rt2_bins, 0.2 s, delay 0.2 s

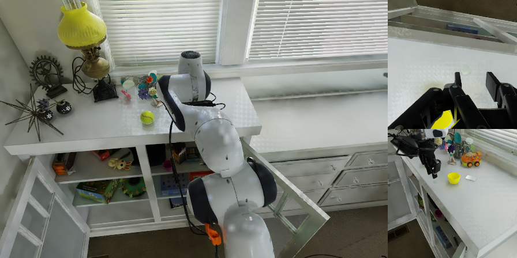R 728 -105 51, 13 1 -99, 15 99 3, 37. Camera -16 192 793, 64 -29 -71, -41 -91 1

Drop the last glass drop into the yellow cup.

0 128 128 128 127 128 128 147
